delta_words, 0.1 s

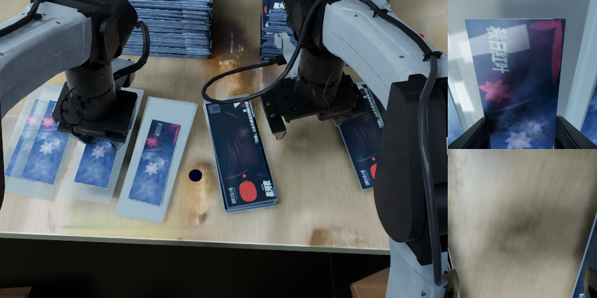R 160 658 385, 7 100 -3, 97 -6 25, 92. L -150 668 359, -6 100 -5, 99 5 -16, 47. Camera 714, 4 89 46, 100 -5 0

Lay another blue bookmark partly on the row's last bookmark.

R left 39 up 14 near 9 tipaway 2 cw 3 tipleft 2 open 1 L left 32 up 11 away 9 tipaway 2 cw 1 tipleft 1 close 6
